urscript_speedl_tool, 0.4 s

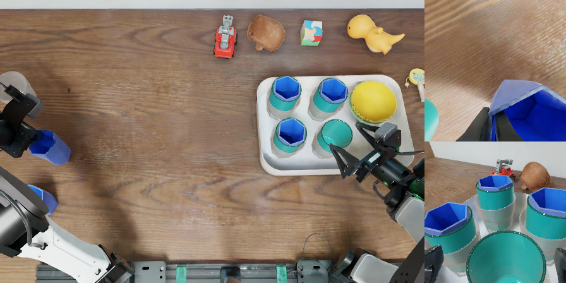R 313 759 267, -63 21 75, 78 12 62, 87. L -409 794 281, 30 91 28, 84 -11 -53, 6. Camera 906, 1 95 32, 100 -1 0

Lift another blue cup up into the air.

speedl(in_tool([0.024, 0.000, -0.017, 0.01, 0.00, -0.01]), a=5) # right
rq_move(14) # right
speedl(in_tool([0.042, 0.002, -0.084, 0.00, -0.01, 0.00]), a=5) # left
rq_move(255) # left
